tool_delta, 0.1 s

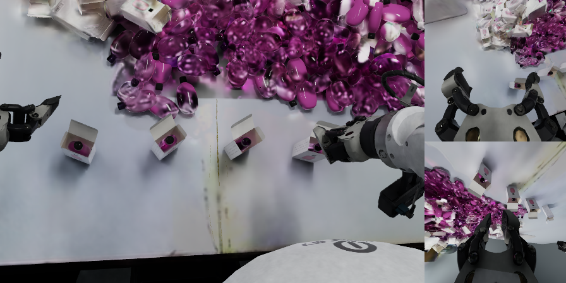R 334 657 148, -14 97 18, -84 -1 -55, 23. L -143 645 200, 21 58 79, 97 -2 -25, 120. Camera 854, 21 96 20, 98 -21 0

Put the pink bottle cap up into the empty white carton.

R503466468501511501501
